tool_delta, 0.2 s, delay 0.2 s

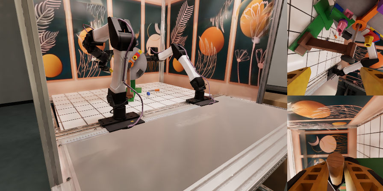R -73 52 1445, -97 1 -23, 1 100 -2, 21. L -188 72 1018, 49 49 72, 29 -87 39, 78. Camera 328, 0 26 96, 100 0 0

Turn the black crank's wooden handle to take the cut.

R504490530502498498496 L500500500500500500501
